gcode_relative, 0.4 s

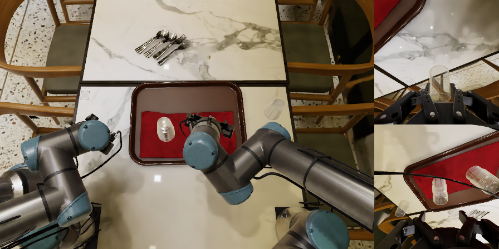R 342 -85 172, 57 -17 -80, 29 96 1, 88. L 313 370 116, 29 50 -81, -86 51 0, 54. Camera 25 -6 978, 35 0 -94, 0 -100 0

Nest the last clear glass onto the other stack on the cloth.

T1 G91 G1 X44.5 Y-78.2 Z-23.0 A0.0 B0.5 C-10.2 S87.6
T2 G91 G1 X0.1 Y-0.7 Z0.2 A0.0 B0.0 C0.0 S14.4
